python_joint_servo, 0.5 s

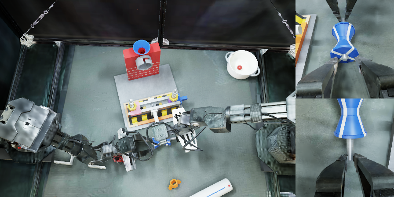R joints -6 12 25 6 43 -26, 19 -79 35, -6 15 -99, 96 29 -1, 7. L joints -17 26 49 -40 -59 11, -14 23 24, 28 -89 -35, -95 -30 0, 25. Camera -180 24 943, 36 2 -93, 5 -100 0
right.servo_j([-0.096, 0.213, 0.437, 0.107, 0.758, -0.449])
right.gripper.move(0.007)
left.servo_j([-0.297, 0.459, 0.851, -0.692, -1.024, 0.185])
left.gripper.move(0.025)

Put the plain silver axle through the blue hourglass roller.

right.servo_j([-0.078, 0.252, 0.378, 0.098, 0.780, -0.426])
right.gripper.move(0.000)
